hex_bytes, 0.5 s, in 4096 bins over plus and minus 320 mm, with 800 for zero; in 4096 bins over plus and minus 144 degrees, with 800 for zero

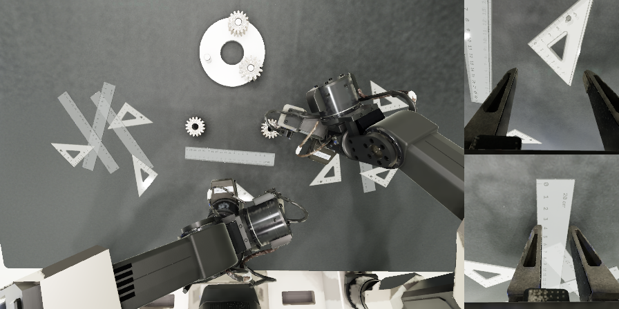R 185 550 -34, -1 100 0, 35 0 94, 27. L -9 508 -172, 6 100 4, 13 3 -99, 64. Camera 563, -1 99 -16, 100 1 0

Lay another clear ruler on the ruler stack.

7F08056BC8057F7800DB755B6207A481D7DC5CC96F
